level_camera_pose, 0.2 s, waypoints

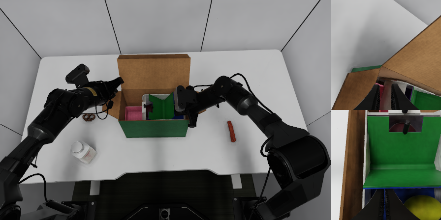R 42 712 322, -61 79 2, -1 -3 100, 0. L -172 629 362, 26 77 58, 81 -50 30, 11. Camera 880, 0 91 42, 100 0 0
R511678331439579502499497600000 L457657340526577558581450530011

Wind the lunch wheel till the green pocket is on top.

R510677330439579502499497600000 L449650341523568570583449523054
